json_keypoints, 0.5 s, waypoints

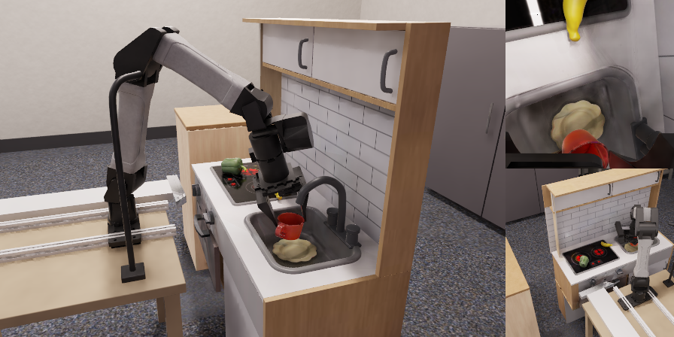R 337 -203 82, 33 6 -94, 92 -27 30, 56. Camera 27 -908 491, 29 89 -36, 95 -31 0
{"arm": {"points": [298.2, -209.6, 194.9, 302.4, -192.7, 70.2, 372.4, -213.1, 93.2]}}

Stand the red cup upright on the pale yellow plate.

{"arm": {"points": [304.0, -212.8, 165.1, 311.9, -196.9, 41.1, 377.9, -213.5, 64.0]}}
